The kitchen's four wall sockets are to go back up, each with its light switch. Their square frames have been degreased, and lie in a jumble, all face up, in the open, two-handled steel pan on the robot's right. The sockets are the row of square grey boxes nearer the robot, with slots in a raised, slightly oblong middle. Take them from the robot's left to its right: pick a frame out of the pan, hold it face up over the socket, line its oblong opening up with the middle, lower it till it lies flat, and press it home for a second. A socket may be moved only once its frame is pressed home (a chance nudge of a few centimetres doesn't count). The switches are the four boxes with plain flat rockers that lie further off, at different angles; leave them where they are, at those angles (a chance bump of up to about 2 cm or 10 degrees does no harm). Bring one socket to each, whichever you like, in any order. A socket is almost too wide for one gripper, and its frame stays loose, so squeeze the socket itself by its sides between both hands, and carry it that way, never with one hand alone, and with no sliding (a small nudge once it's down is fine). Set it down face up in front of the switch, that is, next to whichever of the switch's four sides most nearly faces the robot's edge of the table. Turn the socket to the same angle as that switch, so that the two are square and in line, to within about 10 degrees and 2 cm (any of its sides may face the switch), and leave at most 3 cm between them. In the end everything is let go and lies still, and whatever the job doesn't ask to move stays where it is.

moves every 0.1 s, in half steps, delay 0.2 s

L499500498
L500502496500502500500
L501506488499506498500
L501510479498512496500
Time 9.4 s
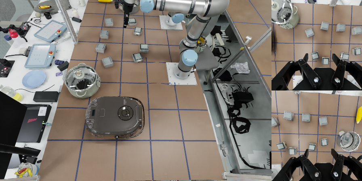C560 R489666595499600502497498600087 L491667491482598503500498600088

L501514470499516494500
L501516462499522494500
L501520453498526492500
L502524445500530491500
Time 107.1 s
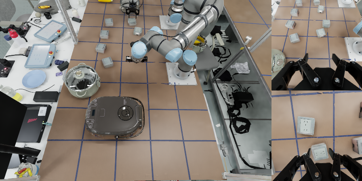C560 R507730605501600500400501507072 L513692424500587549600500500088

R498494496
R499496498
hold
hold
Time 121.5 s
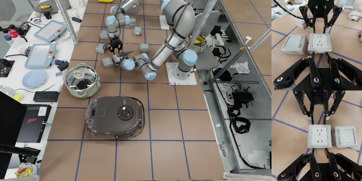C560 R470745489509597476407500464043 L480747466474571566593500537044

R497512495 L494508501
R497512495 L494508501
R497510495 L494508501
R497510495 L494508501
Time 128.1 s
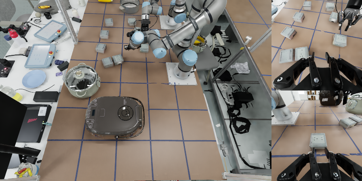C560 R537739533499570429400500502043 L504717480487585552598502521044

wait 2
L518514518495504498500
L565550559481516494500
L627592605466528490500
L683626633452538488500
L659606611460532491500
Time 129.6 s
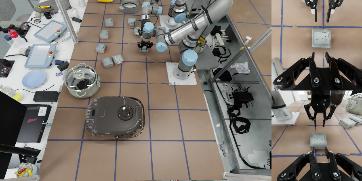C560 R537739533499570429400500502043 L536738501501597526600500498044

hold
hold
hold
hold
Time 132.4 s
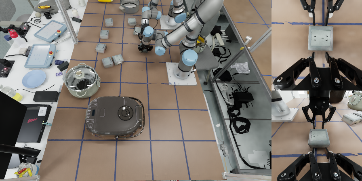C560 R537750531499570429400500502043 L537749503501597526600499498044

R499504494 L502504508
R498504492 L502502508
R500502491 L500500509
R500502491 L500500509
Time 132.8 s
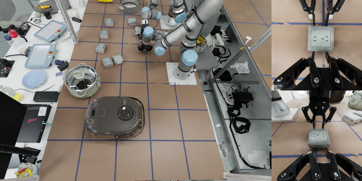C560 R537750531499570429400500502043 L537749504501597526600499498044

R500502491 L500500509
R499502494 L497498508
R500500496 L498498505
L497498504
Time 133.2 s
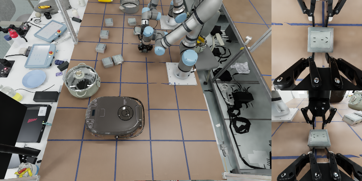C560 R537750530499570429400500502043 L538750504501597526600499498044

L498498505
L500498504
L500498504
L500498504
L500498504
L500498504
R501496497 L500494504
R501492497 L500490504
R498480496 L497480504
R496470497 L495468503
R477460494 L474460502
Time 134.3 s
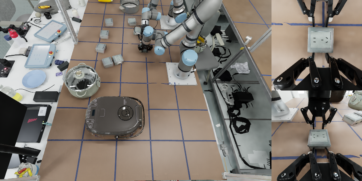C560 R537750530499571429400500502043 L538749505501597525600499498044

R458454492 L457452499
R441450489 L438450497
R429448488 L428446495
R424446486 L421446494
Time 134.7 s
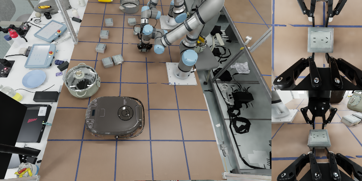C560 R535746529499571429400500502043 L535746504502597525600499498044

R420446488 L420446495
R420446486 L419446493
R420446486 L419446493
R420446486 L419446493
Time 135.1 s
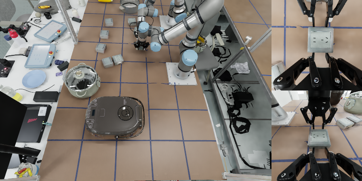C560 R526741528499571429400500502043 L526740503501597525600499498044

R420446486 L419446493
R439458490 L438458497
R459470493 L457470499
R478480495 L476482501
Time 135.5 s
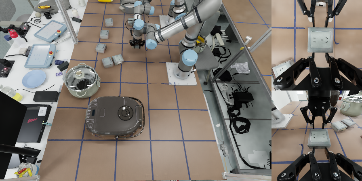C560 R517735527499571429400500502043 L517733502501597525600499498044

R489488496 L487490502
R494492496 L493494504
R496494497 L495496504
R498496496 L497496504
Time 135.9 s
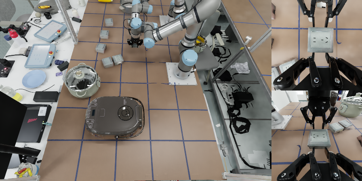C560 R513732526499571429400500502043 L513731501501597525600499498044

R499496498 L497498504
R501496497 L499498503
R501496497 L499498503
R489500496 L487500502
R479502495 L476502501
R470504493500502500500 L464504500501502502500
R467506492 L462504501
R462508492500504500500 L457506499501504502500
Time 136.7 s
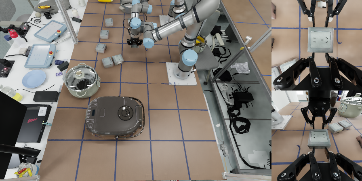C560 R512732526499571429400500502043 L512731501501597525600499498044

R461508493 L455506500
R460510491500504500500 L453508499501506502500
R462508492 L457506499
R462508490500504500500 L454508498501506502500
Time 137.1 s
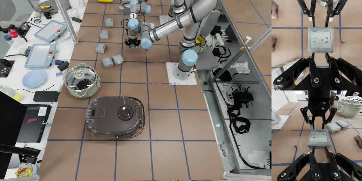C560 R507733526498571430400500504043 L507732501501597525600499497044

R460508491 L454508498
R460510491498504501500 L454508496502506499500
R462508490 L456506497
R462508490498504501500 L456506497
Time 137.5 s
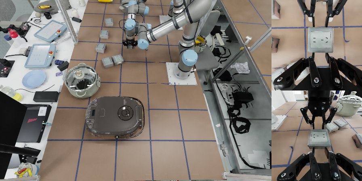C560 R502734525496571430400500505043 L502733500501597525600500495044

R460508491498504501500 L454506498502506499500
R460508491500506500500 L454508498
R462508492 L457508499
R461510493 L457508499501506502500
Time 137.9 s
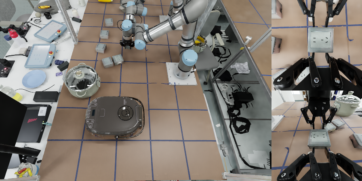C560 R497735524495571430400500507043 L496734499502597525600499493044

R460510491500504500500 L457508499
R458510492 L454508498
R462508492498504501500 L457506499500504500500
R462508490 L457508499500506500500
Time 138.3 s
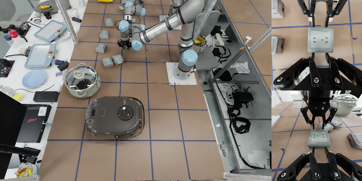C560 R493736523493571430400500509043 L491735499503597525600500491044

R460508491498504501500 L456508497
R460510491500506500500 L454508498
R462508492 L457508499500506500500
R460510491 L457508499
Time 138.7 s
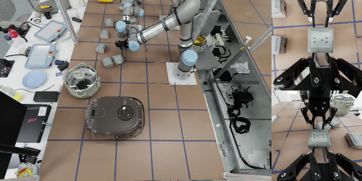C560 R488737523492571430401500511043 L486736498503597525599500489044

R460510491500504500500 L456508497
R459510489 L454508498502506499500
R462508492499504498500 L459508498
R462508490 L457508499
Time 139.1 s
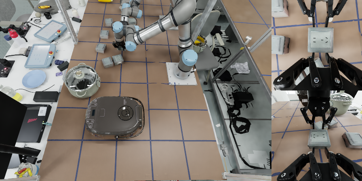C560 R483739522491571430401500513043 L480738497503597525599500488044

R460508491500504500500 L457508499502506499500
R458510492500504500500 L454508498
R462510492 L457508499
R461510493498504501500 L457508499500506500500
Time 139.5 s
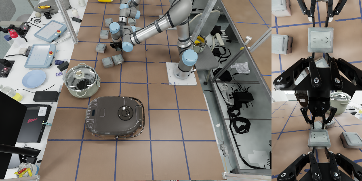C560 R478740521490571430401500515043 L475739497504597525599499486044

R461510493498504501500 L457508499
R460510491498506501500 L454508498
R462508492 L457508499501506502500
R460510491 L457508499
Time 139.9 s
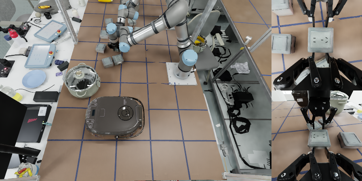C560 R474741521488571430401500517043 L470740496505597525599499484044

R458510492 L457508499
R458510492500502500500 L456508497
R461510493 L459508498
R462512492 L462510499
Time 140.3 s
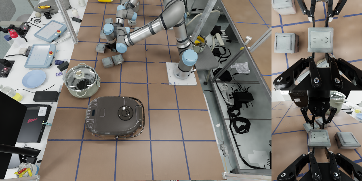C560 R469742520487571430402500518043 L465741496505597525598500482044

R465512493 L464512500
R468514494 L466512499
R472512494 L470512499
R474512493 L473510500
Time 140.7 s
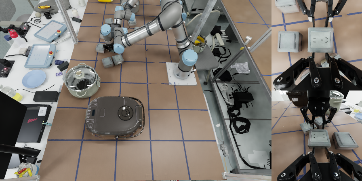C560 R464743519486571431402500519043 L460742495505597525598500482044

R478510495 L476508501
R482512495 L480510501
R485514496 L486512503
R487516497 L487512502
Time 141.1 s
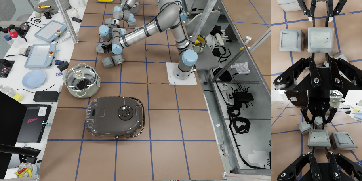C560 R461744519486571431402500519043 L457744494505597525598500482044

R489516496 L490512503
R489514496 L490512503
R492512497 L490512503
R492512497 L493510504
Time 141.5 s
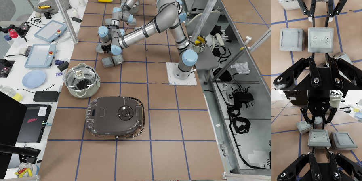C560 R459746518487571431402500519043 L455745494505597525598500482044

R494510496 L493510504
R494510496 L493508504
R495508498 L493508504
R495508498 L495506503
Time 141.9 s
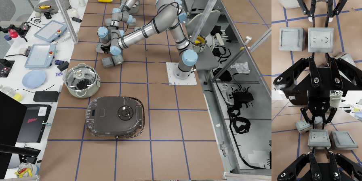C560 R458748518487571431402500519043 L454747494505597525598500482044

R495508498 L495506504
R495508498 L495506504
R495506498 L495504504
R496506497 L495506504
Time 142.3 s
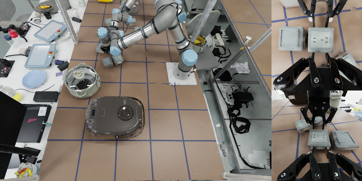C560 R458749518487571431402500519043 L454748494505597525598500482044

R496506497 L497506504
R499508498 L497506504
R499508498 L500506504
R499508498 L500508504
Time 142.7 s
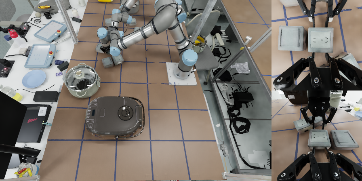C560 R457749518487571431402500519043 L453748494505597525598500482044

R499506498 L500506504
R499506498 L500504504
R501504497 L502502504
L502502504
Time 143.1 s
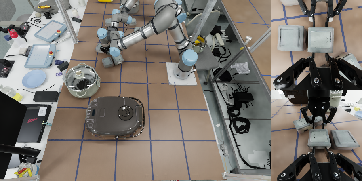C560 R457750518487571431402500519043 L453749494505597525598500482044

L502502504
L502502504
L502500504
L502500504
R502502504 L501500497
R503502510 L498500492
R504490513 L499488489
R504478518 L497476486
R504452518 L497452484
R503432516 L496428487
R519418531502502499500 L512414507502502499500
